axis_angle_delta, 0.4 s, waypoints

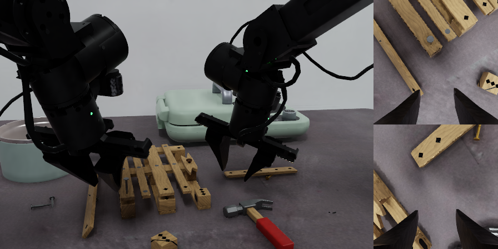R 332 -103 48, 32 7 -94, -54 -80 -25, 40. L 232 111 90, 34 -21 -92, -51 -86 1, 35. Camera -227 59 315, 94 -13 -30, -13 -99 0

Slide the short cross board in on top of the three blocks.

right position: 2.1 -3.2 0.5; rotation: 0.10 -0.33 0.94 27.7; gripper: 4.1
left position: 8.7 -5.6 0.2; rotation: 0.02 0.10 0.99 24.4; gripper: 3.6
